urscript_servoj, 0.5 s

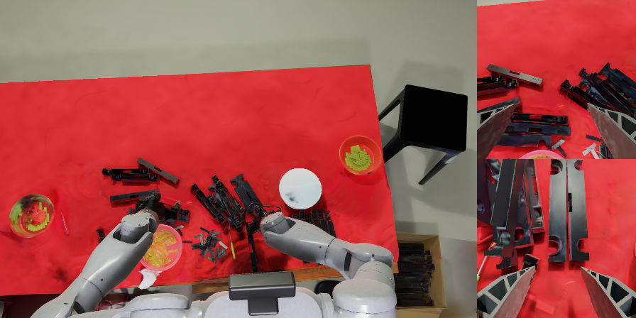R joints -69 -65 13 -72 65 26 -30, 324 -42 74, 34 17 -93, 45 -90 0, 50. L joints 96 -26 -54 -100 -63 19 11, 375 281 223, 58 -19 -79, -27 -96 4, 83. Camera 49 30 1524, 34 0 -94, -6 -100 -1
servoj([-1.2026, -1.1389, 0.2182, -1.2589, 1.1382, 0.4613, -0.5224]) # right
rq_move(100) # right
servoj([1.6745, -0.4569, -0.9362, -1.7416, -1.1028, 0.3354, 0.1837]) # left
rq_move(0) # left

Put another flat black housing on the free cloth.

servoj([-1.1935, -1.1656, 0.2175, -1.2136, 1.1598, 0.5045, -0.5134]) # right
rq_move(139) # right
